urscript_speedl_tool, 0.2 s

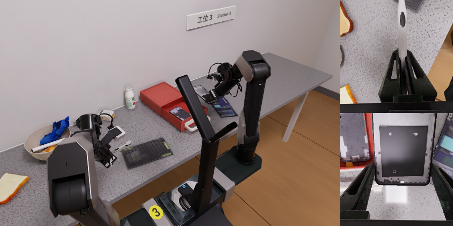R 225 674 1019, -35 85 40, 83 8 56, 73. L -232 630 572, 2 84 54, 76 34 -55, 10. Camera 800, 0 60 80, 100 0 0

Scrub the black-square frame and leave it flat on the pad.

speedl(in_tool([-0.025, -0.263, 0.018, 0.46, 0.24, -0.51]), a=5) # right
rq_move(167) # right
speedl(in_tool([0.000, 0.000, 0.000, 0.00, 0.00, 0.00]), a=5) # left
rq_move(255) # left
